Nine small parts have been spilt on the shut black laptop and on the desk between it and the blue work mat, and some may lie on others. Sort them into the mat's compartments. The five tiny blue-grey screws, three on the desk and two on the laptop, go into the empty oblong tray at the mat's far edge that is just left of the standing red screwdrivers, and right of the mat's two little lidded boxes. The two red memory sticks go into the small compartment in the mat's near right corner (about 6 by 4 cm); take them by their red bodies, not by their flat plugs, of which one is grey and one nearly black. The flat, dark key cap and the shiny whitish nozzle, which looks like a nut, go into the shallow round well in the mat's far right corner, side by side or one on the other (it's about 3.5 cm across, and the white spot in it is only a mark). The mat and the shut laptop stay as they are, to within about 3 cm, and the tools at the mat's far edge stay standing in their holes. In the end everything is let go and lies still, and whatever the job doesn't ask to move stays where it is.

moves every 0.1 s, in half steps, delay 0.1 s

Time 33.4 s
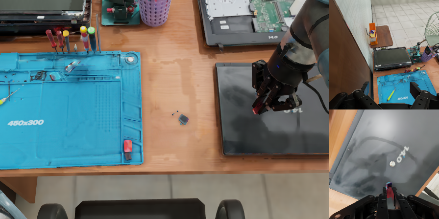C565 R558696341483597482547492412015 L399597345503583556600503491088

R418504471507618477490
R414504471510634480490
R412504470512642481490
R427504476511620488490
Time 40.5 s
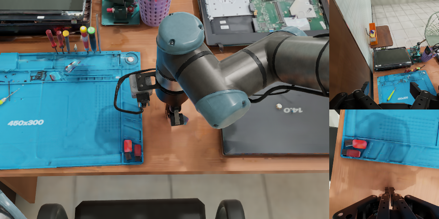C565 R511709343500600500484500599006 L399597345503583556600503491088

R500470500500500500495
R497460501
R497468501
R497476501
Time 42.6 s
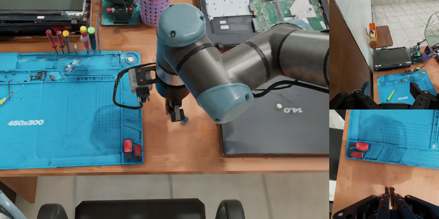C565 R511704343500600500484500599006 L399597345503583556600503491088

R382474531504478500495
R338478542510448498495
R305484550514422498495
R284490552519394494495
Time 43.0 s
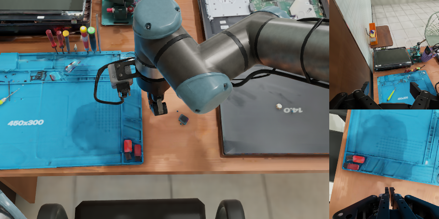C565 R499701347500600502475498597006 L399597345503583556600503491088

R269494554522374491495
R262496555524368488495
R259498556523370485495
R261498561521392486495
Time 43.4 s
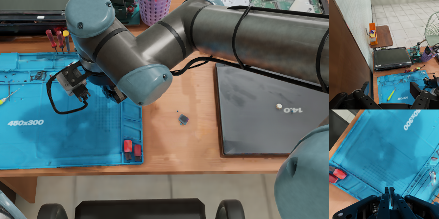C565 R472701353500599511433492574006 L399597345503583556600503491088

R261498565515416488495
R282500578511444492495
R301500593507466495495
R342514592504482497495
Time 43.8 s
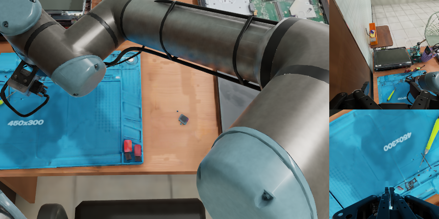C565 R444701362500598518410492543006 L399597345503583556600503491088

R375528589503492499495
R417536565
R447540545
R471530526
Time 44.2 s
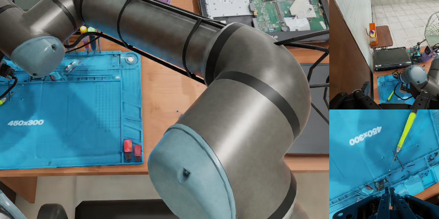C565 R427703372500598519408492538006 L399597345503583556600503491088

R485520512
R492510507
R496504503
hold
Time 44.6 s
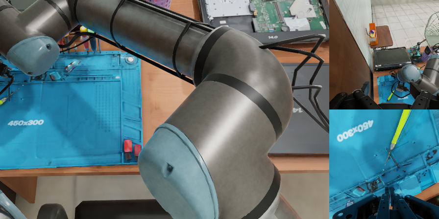C565 R425707374500598519408492538006 L399597345503583556600503491088

hold
hold
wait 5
R500496500
hold
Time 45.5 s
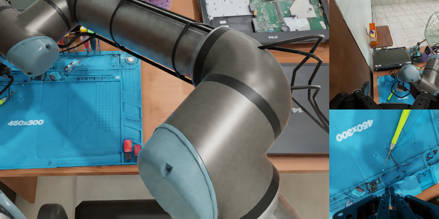C565 R425707374500598519408492538006 L399597345503583556600503491088

hold
hold
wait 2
R499500502500500500514
R499500502500500500509
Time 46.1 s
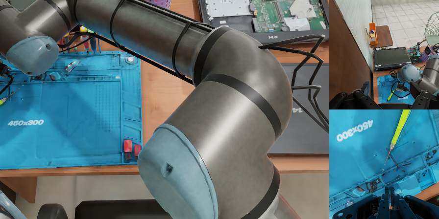C565 R425706374500598519408492538006 L399597345503583556600503491088

R499498502500500500509
R499498502500500500509
R504486497
R507474495
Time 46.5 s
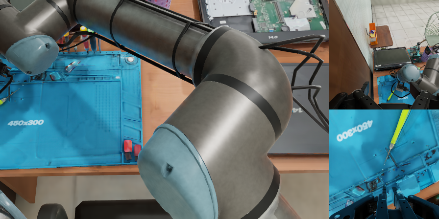C565 R425706374499598519408492538015 L399597345503583556600503491088

R535466464
R563458436
R607468416
R645476404
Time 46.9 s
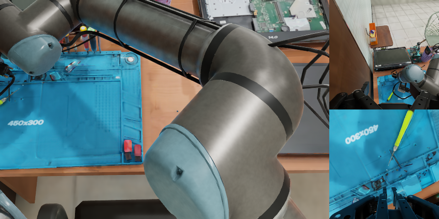C565 R428703371500598519408492538014 L399597345503583556600503491088

R677486411498492499500
R701492421495484497500
R715496433490460493500
R722498441485440490500
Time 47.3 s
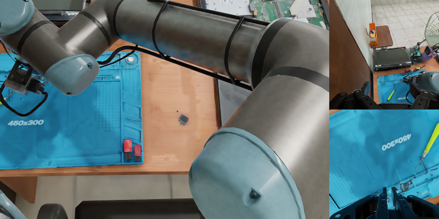C565 R447700361500598518407493535014 L399597345503583556600503491088

R726500446481416488500
R727500449477400488500
R726502450476394490500
R726502450475394492500
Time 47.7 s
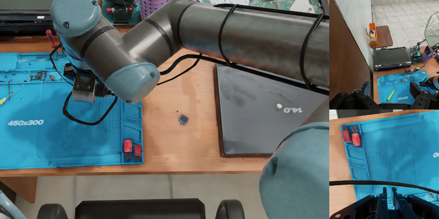C565 R474700355500599511400499505014 L399597345503583556600503491088

R711506454479412496500
R698508456483432498500
R666520462489456499500
R638530468494474499500
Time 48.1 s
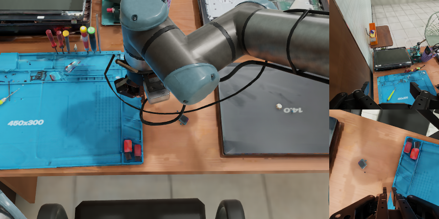C565 R499700349500600502405501467014 L399597345503583556600503491088

R598536476497486501500
R565538484497494501500
R539528491
R521520495
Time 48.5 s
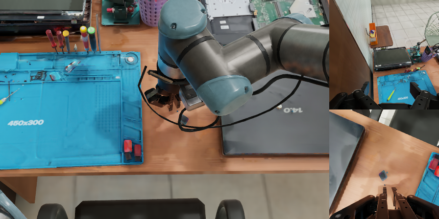C565 R512704347500600500409500460014 L399597345503583556600503491088

R511512497
R506506497
R504506497
R504504497
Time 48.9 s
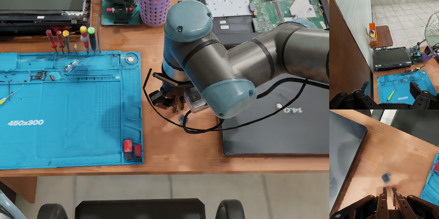C565 R514706346500600500409500459014 L399597345503583556600503491088

R501504498
R501502498
hold
R500506500
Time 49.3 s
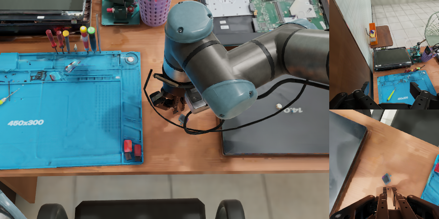C565 R514706346500600499409500459014 L399597345503583556600503491088

R502514501
R501518503
R501518503
R499514502
R499508502
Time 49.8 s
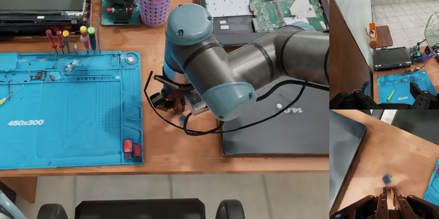C565 R515708346500600499409500460014 L399597345503583556600503491088

R499504502
hold
hold
R500500500502500501486
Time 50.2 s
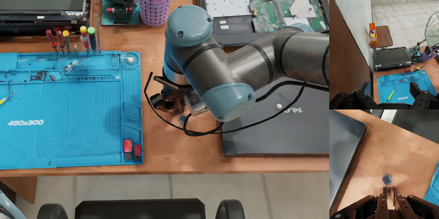C565 R515709346500600499409500460014 L399597345503583556600503491088

R500500500502500501486
R500500500500500500486
hold
R500488500500500500495
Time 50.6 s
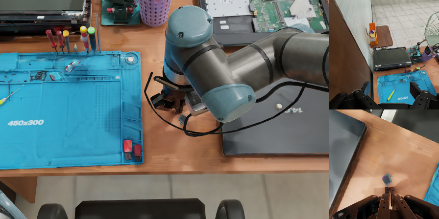C565 R515709346500600500409500460004 L399597345503583556600503491088

R500478500
R500468500
R499460502
R499468502
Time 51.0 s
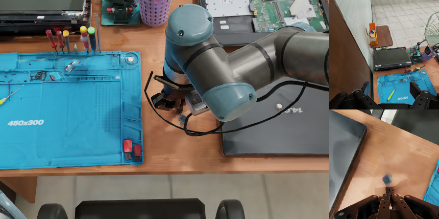C565 R515707346500600499409500460004 L399597345503583556600503491088

R499476502
R499484502
R499490502
R499494502
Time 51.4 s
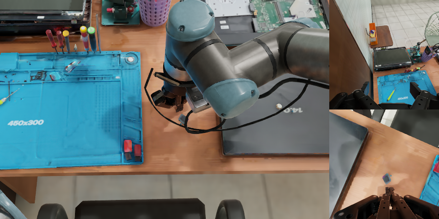C565 R515705346500600500409500460004 L399597345503583556600503491088

R499496502
hold
hold
hold
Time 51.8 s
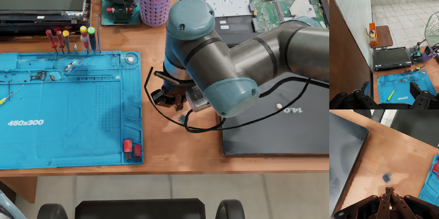C565 R515704346500600500409500460004 L399597345503583556600503491088

R487494503
R477486506
R436480514501506498497
R400476520503512499497
R357482527507530499497
R323486532511548501497
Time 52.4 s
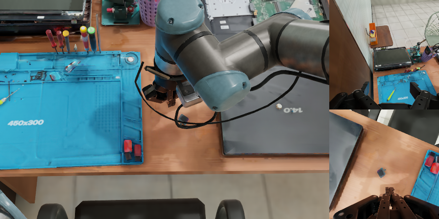C565 R508701348500600501408500462004 L399597345503583556600503491088

R301494537514568503497
R287498538520584506497
R280502537520592508497
R276504537522598509497
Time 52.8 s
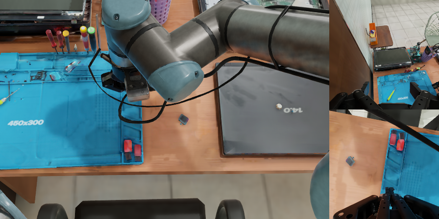C565 R486699353500600507401501486004 L399597345503583556600503491088

R276506537521590511497
R275506539519582512497
R280506551515562510497
R287506563510544507497
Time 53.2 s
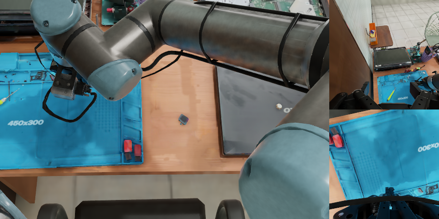C565 R459699358500599516403496523004 L399597345503583556600503491088

R316508585506526505497
R345510604503514504497
R385524600502506501497
R415538594
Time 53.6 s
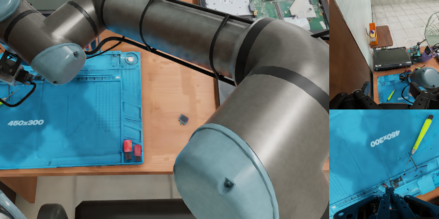C565 R436699368499598519407492537004 L399597345503583556600503491088

R447544567
R471546548
R486536527
R493526514
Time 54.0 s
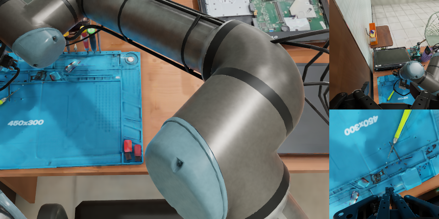C565 R428703377499598520408492537004 L399597345503583556600503491088

R497518505
R499512502
R502510501
R502508501
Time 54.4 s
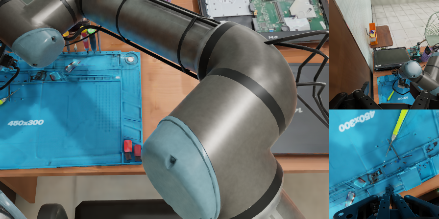C565 R427705378499598520407492537004 L399597345503583556600503491088

R502506501
R500506500
hold
hold
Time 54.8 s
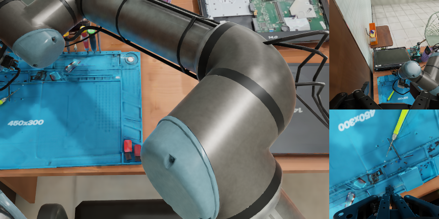C565 R427706378500598519407492537004 L399597345503583556600503491088

hold
hold
hold
R500496500500500500514
R500496500500500500508
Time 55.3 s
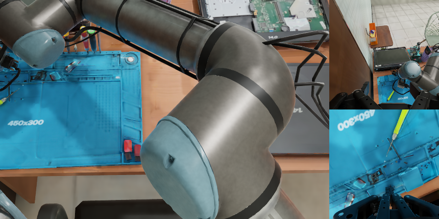C565 R427706379500598519407492537004 L399597345503583556600503491088

R500496500500500500508
R500496500500500500508
R503482495
R506468489
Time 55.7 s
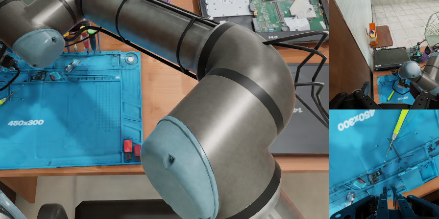C565 R427706379500598519407492537012 L399597345503583556600503491088

R528460451
R550458413
R594468389500500500520
R631478374500500500520
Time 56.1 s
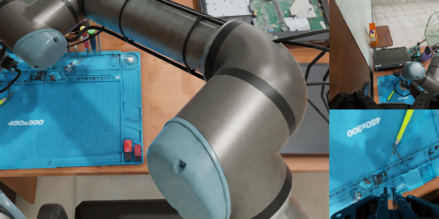C565 R430702374500598519407493537011 L399597345503583556600503491088

R669488383497502501520
R697494397496504500520
R714498413490506502509
R727500424486510502500
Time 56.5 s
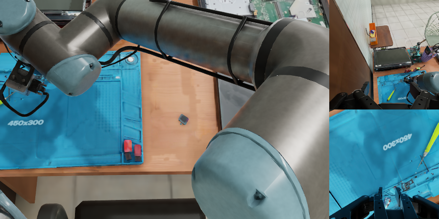C565 R448700360500598518408493538031 L399597345503583556600503491088

R730500430481512502500
R731502433477514501500
R733502434475516501500
R732502435475516501500
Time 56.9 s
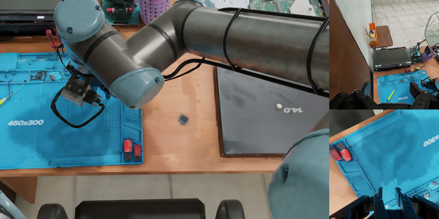C565 R475700352500599511410495542031 L399597345503583556600503491088

R719504438479514501500
R708508441484510501500
R675520449488506501500
R648532457493504501500
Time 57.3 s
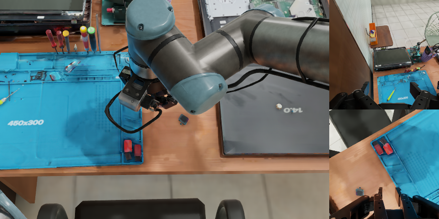C565 R502700345501600502412499548031 L399597345503583556600503491088

R604538468
R569540480
R540530487
R522520493
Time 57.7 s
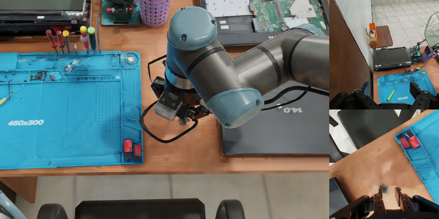C565 R516704341500600500413500549031 L399597345503583556600503491088

R511512497
R505506498
R504504497
R501504498
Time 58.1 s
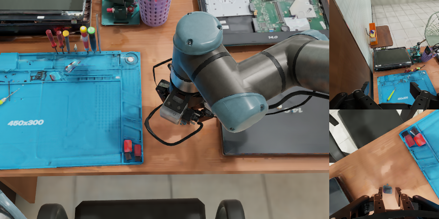C565 R518706341500600500413500549031 L399597345503583556600503491088

hold
hold
hold
hold
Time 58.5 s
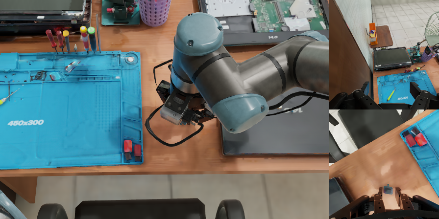C565 R518706340500600500413500549031 L399597345503583556600503491088

R500506500
R500512500
R500514500
R500516500
R500512500
R500508500
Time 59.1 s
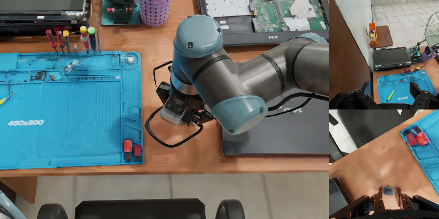C565 R518708340500600500413500549031 L399597345503583556600503491088

R500504500
hold
hold
R500502500
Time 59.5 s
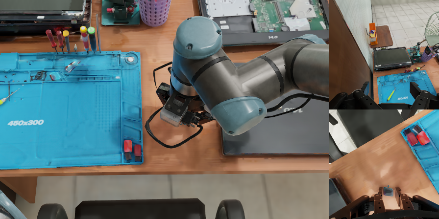C565 R518709340500600500413500549031 L399597345503583556600503491088

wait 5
R500500500500500500469
R500500500500502500469
R500500500500500500469
hold
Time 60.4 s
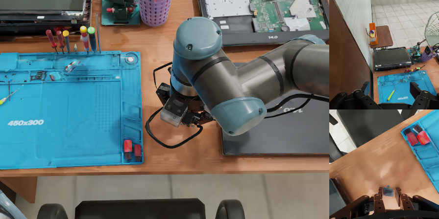C565 R518709340500600500413500549026 L399597345503583556600503491088

R500500500500500500480
R500500500500500500481
R500490500500500500481
R500480500500500500481
R500470500
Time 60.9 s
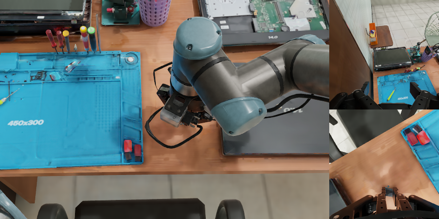C565 R518709340500600500413500549019 L399597345503583556600503491088

R499462502
R499468502
R499476502
R499484502
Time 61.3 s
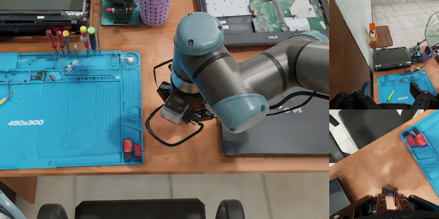C565 R518705340500600500413501549019 L399597345503583556600503491088

R499490502
R499494502
hold
hold
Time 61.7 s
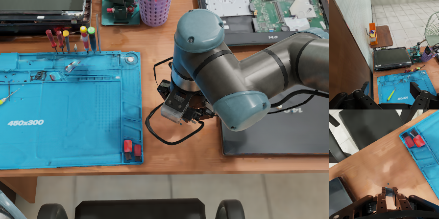C565 R518704340500600500413500549019 L399597345503583556600503491088

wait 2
R493496510
R485488519500498500490
R464482547500468500490
R446480569500438500490
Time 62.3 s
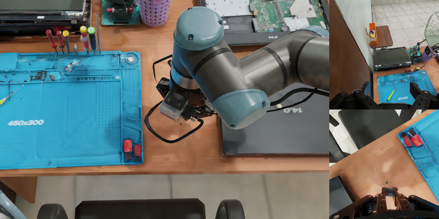C565 R518703341500600500413500549019 L399597345503583556600503491088

R433482585500398500490
R427488593500370500490
R427492593498348499490
R428496591498336499490
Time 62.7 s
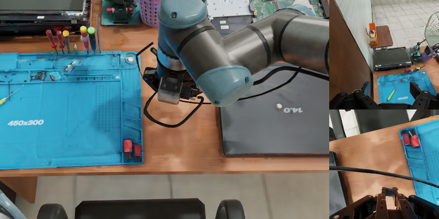C565 R510700351500600500401500515019 L399597345503583556600503491088

R423500597498332499490
R419502604500330500490
R412508614500364500490
R405514622500398500490
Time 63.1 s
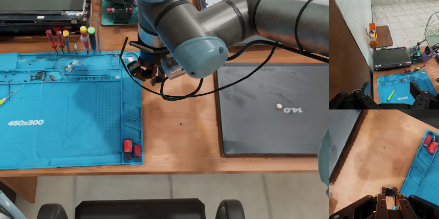C565 R501700363500600500414500449019 L399597345503583556600503491088

R414528609500436500490
R423540596498464499490
R445544566498482499490
R465544542498490499490
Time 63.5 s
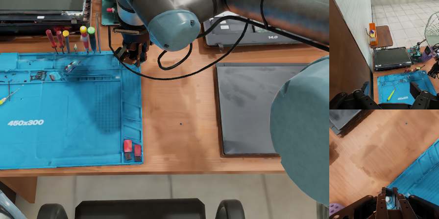C565 R491702376500600500435500424019 L399597345503583556600503491088

R479534523
R490524511
R495514504
R497508501
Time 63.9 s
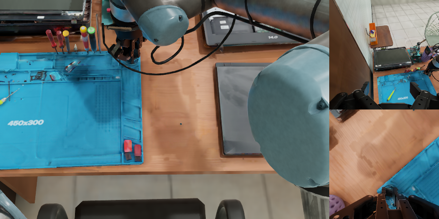C565 R488706380500600500438500422019 L399597345503583556600503491088

R498506499
R498504499
hold
hold
